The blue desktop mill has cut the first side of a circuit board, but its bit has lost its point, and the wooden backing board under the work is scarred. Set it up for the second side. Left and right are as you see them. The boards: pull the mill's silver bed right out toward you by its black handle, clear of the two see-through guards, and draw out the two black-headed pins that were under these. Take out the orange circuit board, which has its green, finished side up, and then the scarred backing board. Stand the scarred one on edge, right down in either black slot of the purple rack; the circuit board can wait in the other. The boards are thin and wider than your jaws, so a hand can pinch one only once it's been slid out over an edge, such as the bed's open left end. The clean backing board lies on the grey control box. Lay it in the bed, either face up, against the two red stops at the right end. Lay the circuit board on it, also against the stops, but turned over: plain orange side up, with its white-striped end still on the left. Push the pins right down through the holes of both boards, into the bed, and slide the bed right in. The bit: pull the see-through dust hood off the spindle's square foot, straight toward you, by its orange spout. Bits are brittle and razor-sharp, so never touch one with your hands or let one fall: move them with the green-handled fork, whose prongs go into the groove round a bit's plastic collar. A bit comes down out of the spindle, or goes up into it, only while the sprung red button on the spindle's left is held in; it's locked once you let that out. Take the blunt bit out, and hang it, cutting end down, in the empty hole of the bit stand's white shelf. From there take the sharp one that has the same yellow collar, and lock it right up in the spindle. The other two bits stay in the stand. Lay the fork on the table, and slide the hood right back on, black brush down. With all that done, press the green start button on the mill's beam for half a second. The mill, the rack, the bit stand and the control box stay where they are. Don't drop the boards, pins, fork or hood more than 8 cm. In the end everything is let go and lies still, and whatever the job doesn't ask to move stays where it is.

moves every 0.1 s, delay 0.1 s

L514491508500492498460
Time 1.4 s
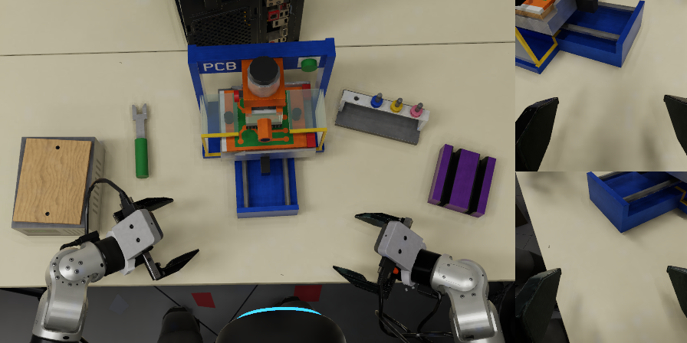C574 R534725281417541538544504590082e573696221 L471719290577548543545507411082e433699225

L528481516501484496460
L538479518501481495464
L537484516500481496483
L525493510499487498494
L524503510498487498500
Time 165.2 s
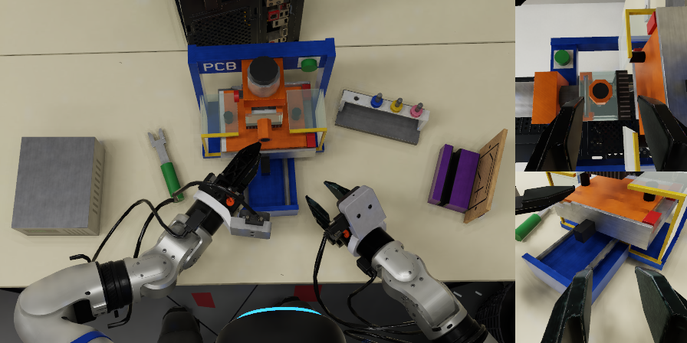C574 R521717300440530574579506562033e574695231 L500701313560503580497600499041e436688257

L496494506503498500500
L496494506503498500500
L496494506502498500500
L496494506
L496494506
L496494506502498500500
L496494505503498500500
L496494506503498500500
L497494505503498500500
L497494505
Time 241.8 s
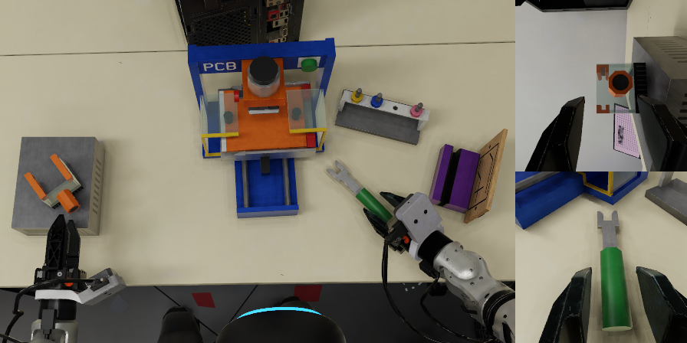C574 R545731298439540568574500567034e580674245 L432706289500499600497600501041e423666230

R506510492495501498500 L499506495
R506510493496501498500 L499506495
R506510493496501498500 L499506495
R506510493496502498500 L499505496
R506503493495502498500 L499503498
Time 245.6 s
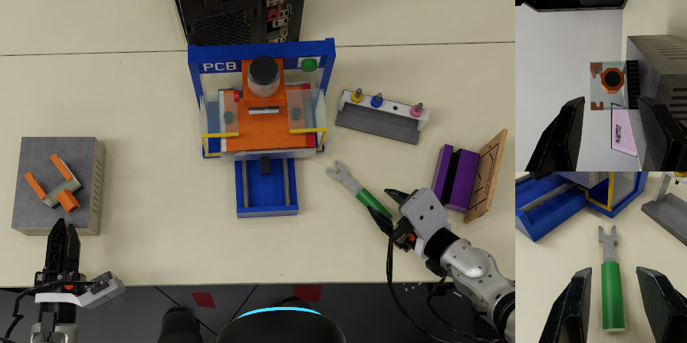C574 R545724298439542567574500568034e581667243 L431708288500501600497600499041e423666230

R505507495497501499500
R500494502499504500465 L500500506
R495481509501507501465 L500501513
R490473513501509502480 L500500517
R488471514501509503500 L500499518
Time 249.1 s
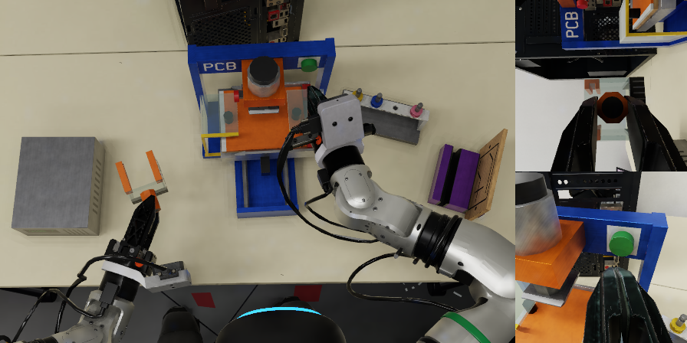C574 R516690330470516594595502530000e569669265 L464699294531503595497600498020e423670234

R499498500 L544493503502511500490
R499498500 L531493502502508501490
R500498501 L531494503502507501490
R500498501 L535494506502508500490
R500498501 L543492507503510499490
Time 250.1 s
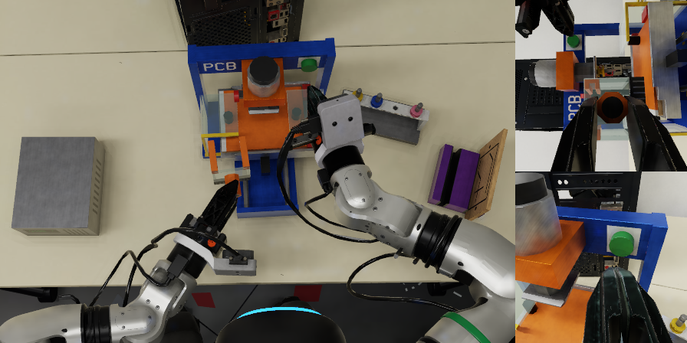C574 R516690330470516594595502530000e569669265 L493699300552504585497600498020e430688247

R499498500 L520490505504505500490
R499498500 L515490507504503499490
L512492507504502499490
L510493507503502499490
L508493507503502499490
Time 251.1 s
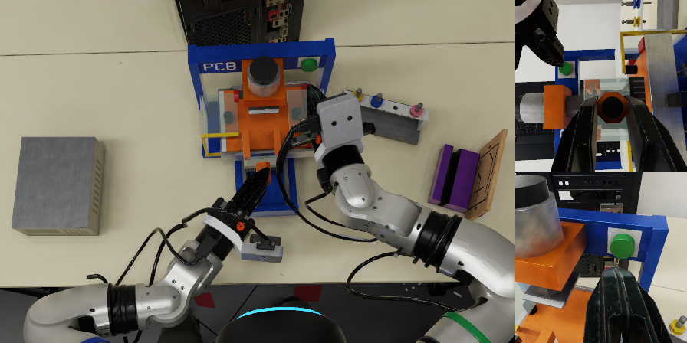C574 R516690330470516594595501530000e569668265 L503701305558505582496600497020e437694253

L503489502503501498490
L503489501503501498490
L502488501504501498490
L503489501504501498490
L503488501504501498490
L503489501504501498490
L503489501504501498490
L503488501504501498490
L503488501503501498490
L503488500503501498490
L503488500503501498490
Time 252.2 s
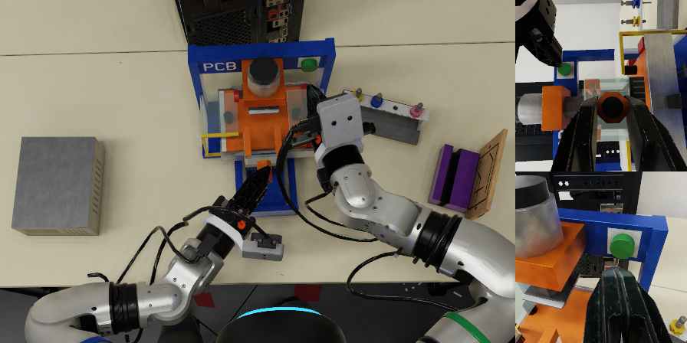C574 R516690330470516594595501530000e569668265 L503701305557505582495600497020e437694254

L503488500504501498490
L503488501504501498490
L503488501504501498490
L503488501504501498490
L503488501504501498490
L503488501504501498490
L502490500503501498490
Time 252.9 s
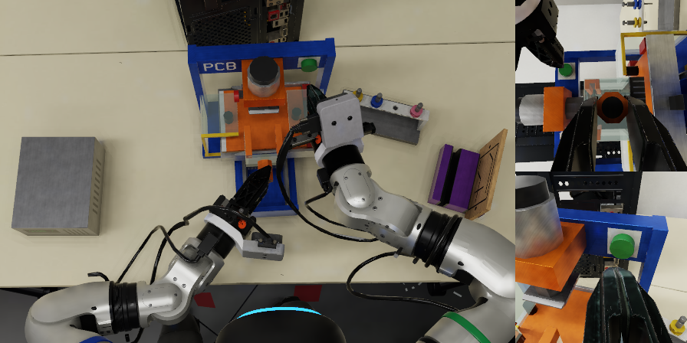C574 R516690330470516594595501530000e569668265 L503700306558504582496600498020e437694254

L502493499
L501496499
L501497500
L501497500
L501498500
L501498500
L501498503
L501498506
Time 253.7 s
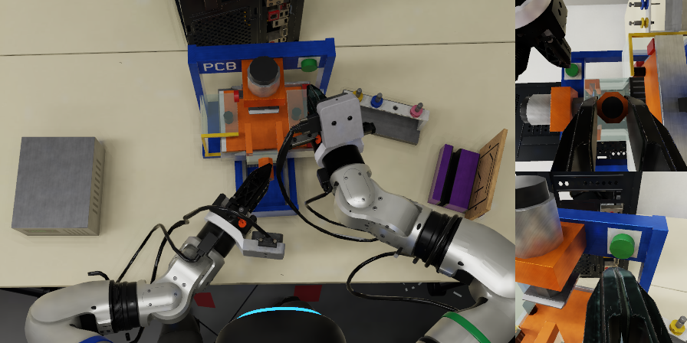C574 R516690330470516594595501530000e569668265 L504699306558502581497600500020e437693254

L501499508501501500490
L501500507
L501500504
L500500502
hold
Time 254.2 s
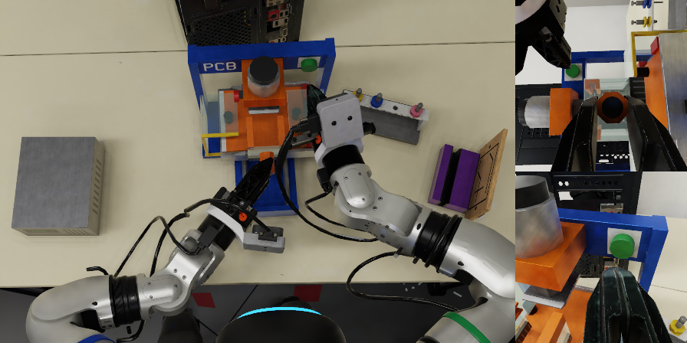C574 R516690330470516594595501530000e569668265 L504699308559501581497600501020e438693255

hold
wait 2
L500499504
L500499507
L500500507
L500500507
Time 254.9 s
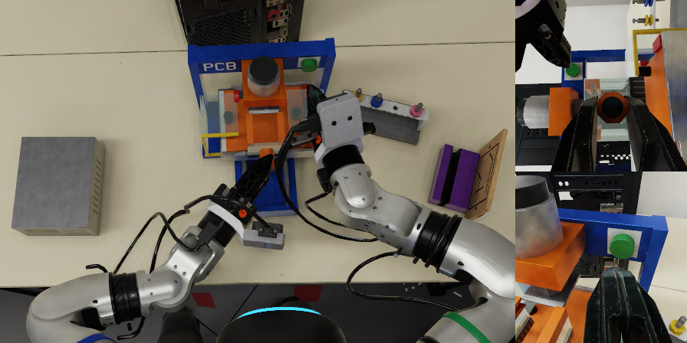C574 R516690330470516594595501530000e569668265 L504699309559501581497600501020e438693256

L500500507
L500500507
L499500507
L499500508
L500499507
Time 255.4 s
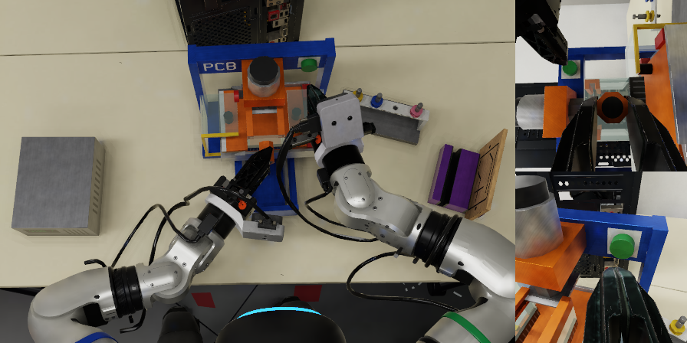C574 R516690330470516594595501530000e569668265 L504699312559501581497600501020e438692257

L500499508
L500500508
L500500508
L500500508
L499500508
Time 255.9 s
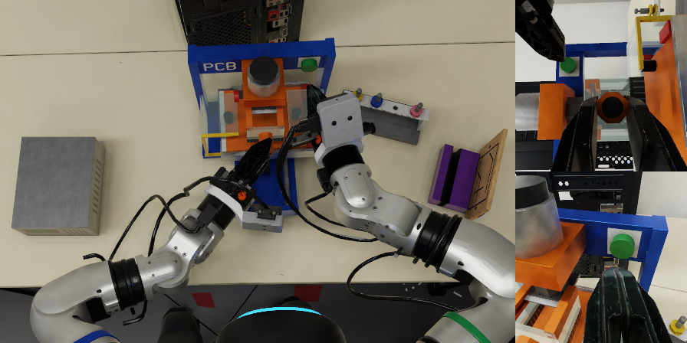C574 R516690330470516594595501530000e569668265 L504699315559501581497600501020e439692258

L500500507
L500500507
L500500508
L499500508
L500500508
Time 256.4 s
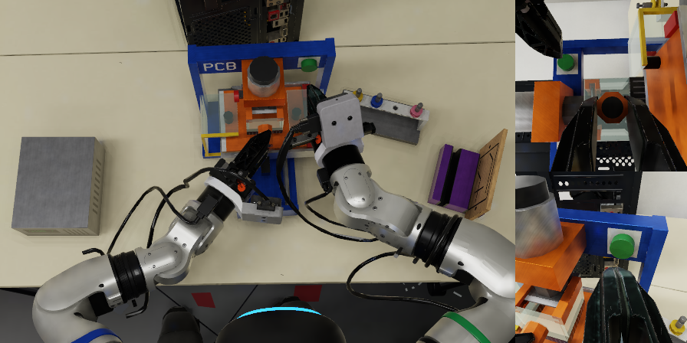C574 R516690330470516594595501530000e569668265 L503699318559501581497600501020e440691259

L500500508
L499500508
L500500505
L500500503
L500500500
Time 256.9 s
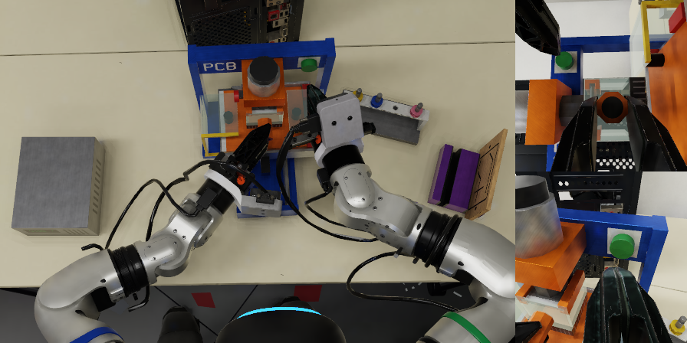C574 R516690330470516594595501530000e569668265 L503699320559500581497600502020e440691260

L500500500500500500490
L500500499
hold
L500500499500500500523
L500500500500500500522
L499500500500500500518
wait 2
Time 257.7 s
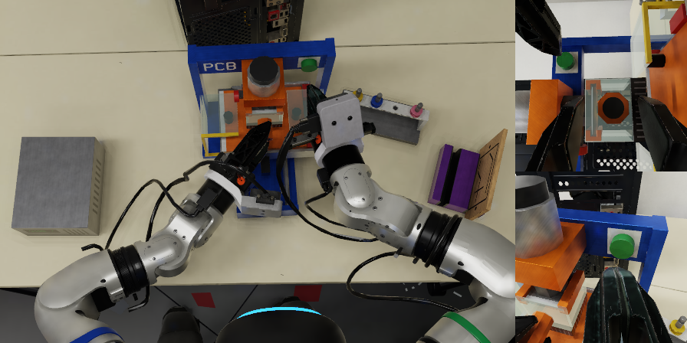C574 R516690330470516594595501530000e569668265 L504699320559500580498600502041e440691260

hold
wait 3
L492501490
L484501480
L476496474
L474492475
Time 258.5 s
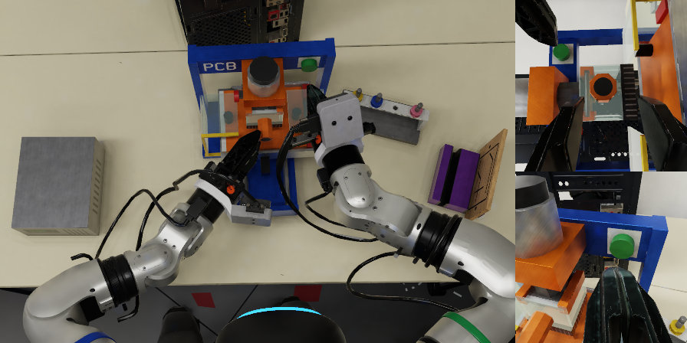C574 R516690330470516594595501530000e569668265 L498700316558502581496600500041e436690256

L477492479
L482493483
L484494487
L485496489
L488498491
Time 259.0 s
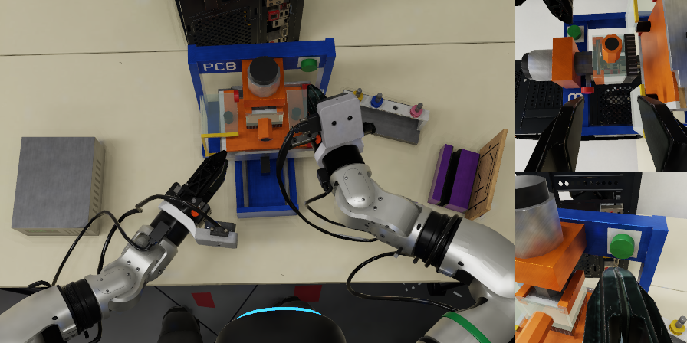C574 R516690330470516594595501530000e569668265 L488698309558500581496600502041e428684247

L491498493
L492499494
L493500495
L493501495
L493500495
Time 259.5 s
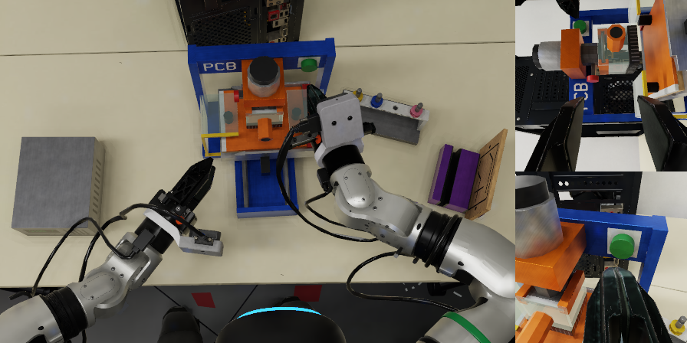C574 R516690330470516594595501530000e569668265 L483697306559499580497600504041e426679243

L492501495
L495501497
L498501498
L499502499
L499502499
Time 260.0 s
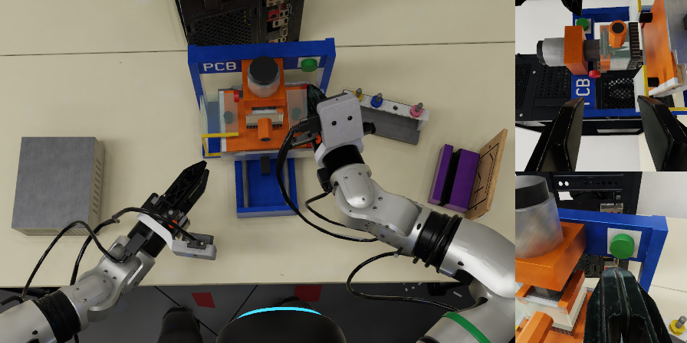C574 R516690330470516594595501530000e569668265 L481696305560499580497600504041e425677242

L499502499
L499502499
L498503500
L498503500
L498502500
L498503500
L499503500
L499502500
L499502500
L499502500
L499502500
L499502500
L499502500
L499502500
L499502500
L499502500
L499502500
L499502500
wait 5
R500500506
R500500511
R501500512501500500500
R500500510
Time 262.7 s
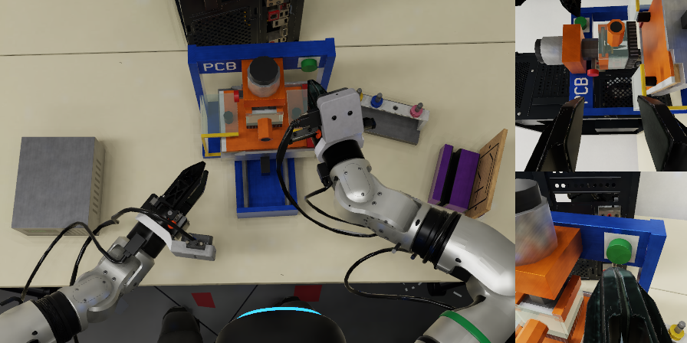C574 R516689332471516594596501530000e568668265 L481697305560500580497600503041e425677242

R500500509
R499499509
R500499507
R499500507
R499500508
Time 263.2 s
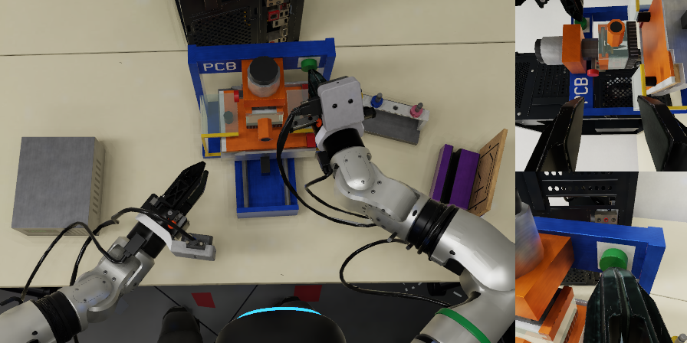C574 R517690336471515594596501530000e567669267 L481697305560500580497600503041e425677242

R498500506
R499499504
R499499502
R500499502
R499499502
R499499502
R499499502
R499499502
R499499502
R499499502
R499499502
R500499489
R500499477
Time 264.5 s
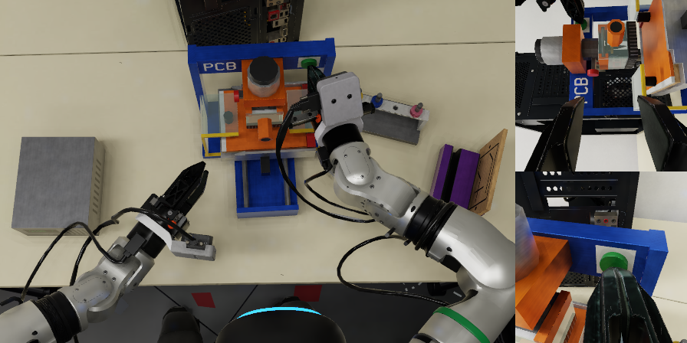C574 R516690337470516594595501530000e567669267 L481697305560500580497600503041e425677242

R507501467500500501540
R511503467500500501540
R510503473501499501540
R507502478501498501529
R509503483500498501516
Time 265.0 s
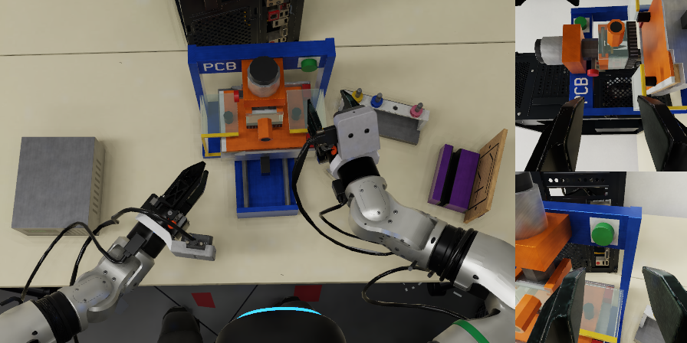C574 R522690326472515595596501529049e573667260 L481697305560500580497600503041e425677242

R509504486500499500505
R507505488
R505505490
R505505491
R505506492
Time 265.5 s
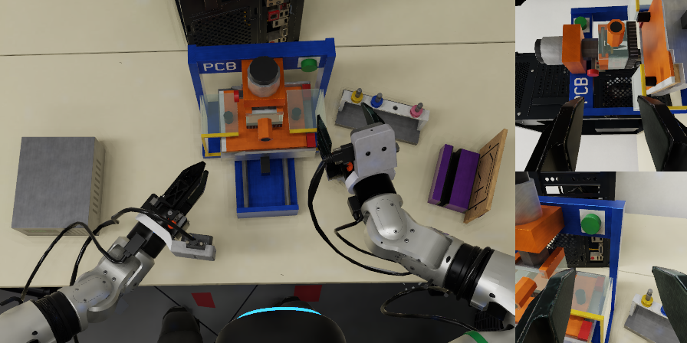C574 R526690321472514595596500528059e576666255 L481697305560500580497600503041e425677242

R505506492
R505506492
R503505493
R501505495
R500505497
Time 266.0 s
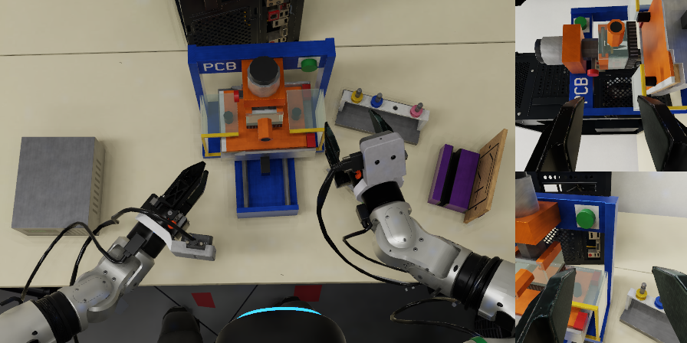C574 R529690319472513595596500528059e578665252 L481697305560500580497600503041e425677242

R500506498
R500506498
R501506498
R501506498
R501505498
R501505498
R501505498
R500505498
R500505498
R500505498
R500505498
R500504499
R500504499
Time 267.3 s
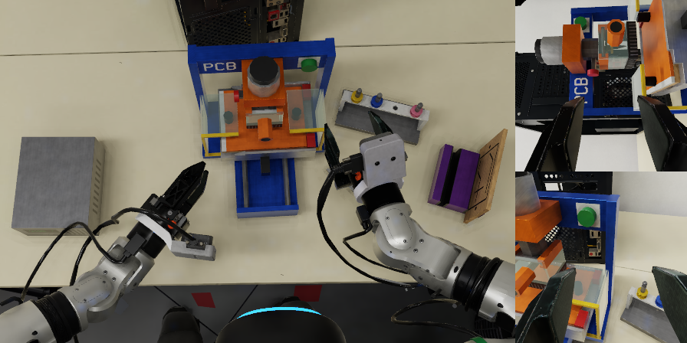C574 R529691318472514595596501529059e578665252 L481697305560500580497600503041e425677242

R500504499
R500503499
R500503499
R500504499
R500504499
R500504499
R500503499
R500504499
R500503499
R500503499
R500502499
R500502499
R500502499
R500502499
R500502499
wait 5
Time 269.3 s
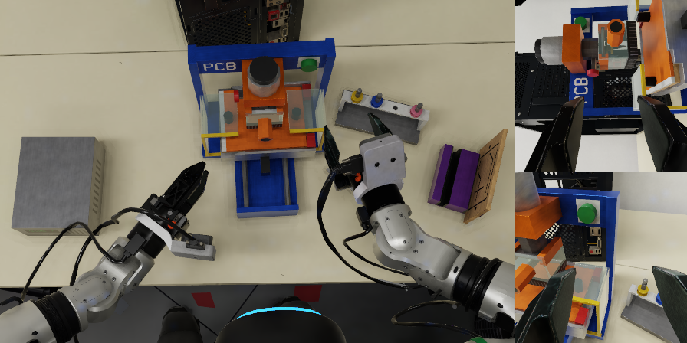C574 R529692318472515595596501529059e578665252 L481697305560500580497600503041e425677242

hold
hold
hold
hold
hold
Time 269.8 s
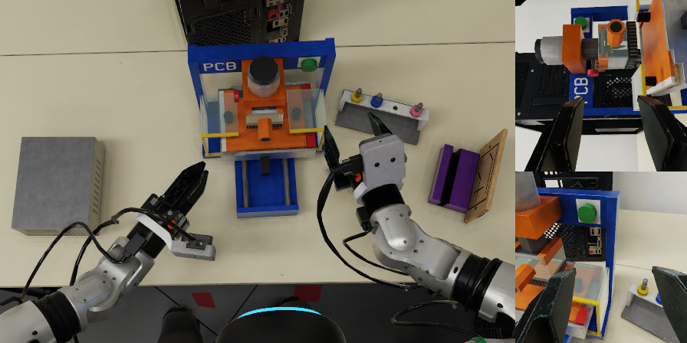C574 R529692318472515595596501529059e578665252 L481697305560500580497600503041e425677242

done
